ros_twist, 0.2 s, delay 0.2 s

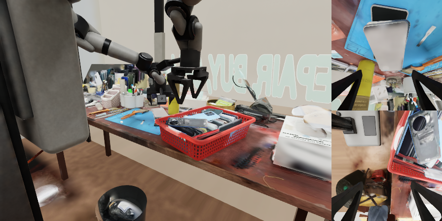R 297 -175 224, -2 1 -100, 100 1 -2, 89. L 539 117 106, 32 25 -91, -65 76 -2, 89. Camera -165 -428 349, 77 56 -30, 59 -81 0

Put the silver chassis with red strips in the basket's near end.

right_twist: {linear: {x: 0.000, y: 0.000, z: 0.000}, angular: {x: 0.00, y: 0.00, z: 0.00}}
right_gripper: {position: 0.089}
left_twist: {linear: {x: -0.002, y: 0.000, z: -0.015}, angular: {x: 0.01, y: 0.03, z: 0.07}}
left_gripper: {position: 0.090}
